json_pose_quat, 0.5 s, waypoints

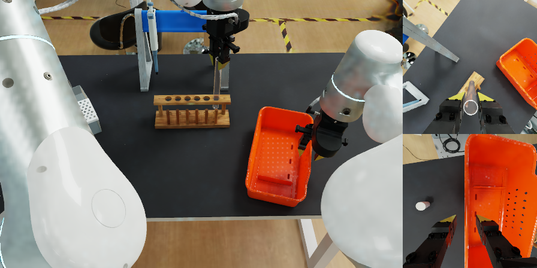R 619 -286 70, 3 12 -99, 27 95 13, 40. L 833 -41 222, 0 0 -100, -82 -57 0, 20. Camera 53 32 854, 64 -2 -77, -3 -100 0
{"right": {"position": [0.619, -0.286, 0.070], "rotation": [0.008, 0.139, 0.988, 0.064], "gripper": 0.040}, "left": {"position": [0.833, -0.041, 0.222], "rotation": [0.000, -0.886, 0.464, -0.002], "gripper": 0.020}}

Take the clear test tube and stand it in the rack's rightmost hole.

{"right": {"position": [0.619, -0.286, 0.069], "rotation": [0.007, 0.135, 0.989, 0.065]}, "left": {"position": [0.833, -0.039, 0.194], "rotation": [0.004, -0.886, 0.463, 0.003], "gripper": 0.017}}
